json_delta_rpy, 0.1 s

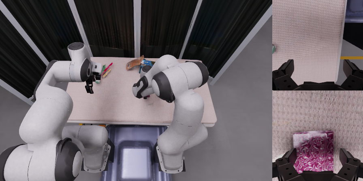R 418 -85 18, 0 0 -100, -100 2 0, 75. L 319 256 288, -5 2 -100, -100 -3 5, 85. Camera -168 -29 1101, 49 1 -87, 1 -100 -1

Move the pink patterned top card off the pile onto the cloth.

{"right": {"position": {"x": 0.6, "y": 0.2, "z": 3.2}, "rotation": {"roll": -0.1, "pitch": 0.1, "yaw": 0.8}, "grip": 0.89}}
